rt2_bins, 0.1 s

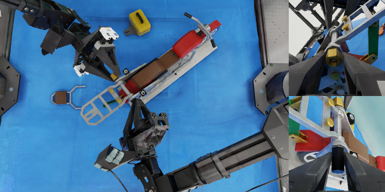R -60 8 144, 92 25 -30, 39 -49 78, 14. L 20 69 142, -77 -64 -1, -49 59 -64, 19. Camera -141 5 675, 19 -3 -98, 1 -100 4

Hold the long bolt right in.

0 128 128 128 128 128 128 255 127 127 128 128 128 128 255
